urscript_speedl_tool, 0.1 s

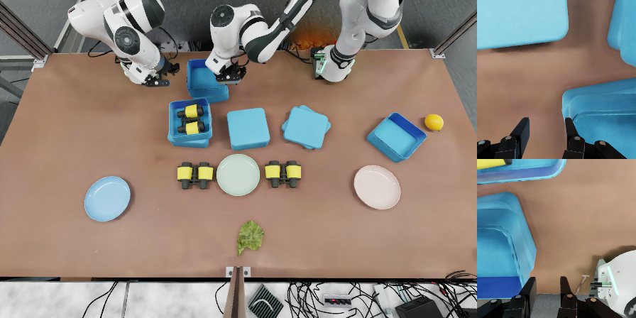R -321 731 673, -4 88 47, -100 -1 -7, 30. L -43 765 649, 1 99 16, -100 2 -3, 42. Camera 936, -1 94 33, 100 1 0

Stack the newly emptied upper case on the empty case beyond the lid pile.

speedl(in_tool([0.000, 0.000, 0.000, 0.00, 0.00, 0.00]), a=5) # right
rq_move(168) # right
speedl(in_tool([-0.061, 0.049, 0.050, -0.03, -0.03, -0.01]), a=5) # left
rq_move(136) # left
